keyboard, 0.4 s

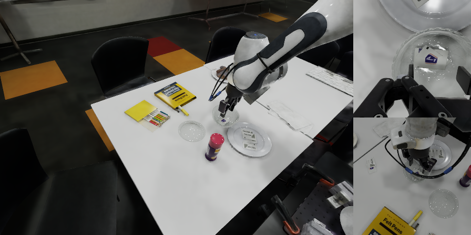R 268 555 584, 0 100 0, -74 0 -67, 63. Camera 618, 5 72 69, 100 -7 0

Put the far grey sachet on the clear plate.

> d47 r13 w79 q23 x1
